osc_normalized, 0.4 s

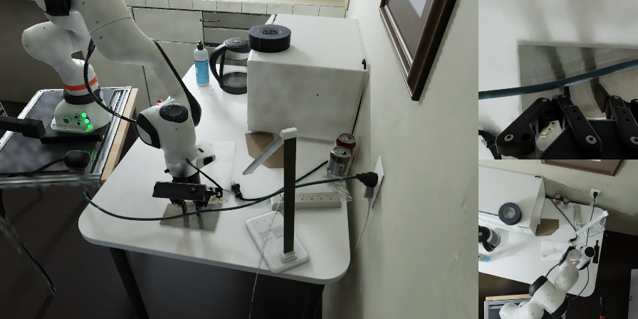R 403 -479 14, 2 -3 -100, -98 22 -2, 39. Camera 497 -1176 795, 5 76 -64, 100 -7 0

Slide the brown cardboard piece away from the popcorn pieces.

[-0.056, 0.128, 0.003, 0.001, -0.006, -0.113, 0.10]
